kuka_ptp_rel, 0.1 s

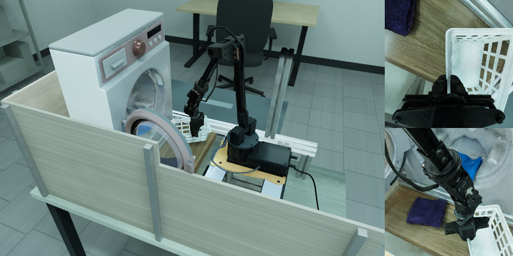R joints -20 10 53 -8 21 134, 201 -88 74, 5 -13 -99, 55 -82 13, 8. Camera -129 718 752, 31 -74 -60, -92 -39 0

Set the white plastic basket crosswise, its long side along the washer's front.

PTP_REL {A1 -0.78, A2 -0.39, A3 0.72, A4 1.87, A5 -0.54, A6 -6.51}
GRIP(0.0)
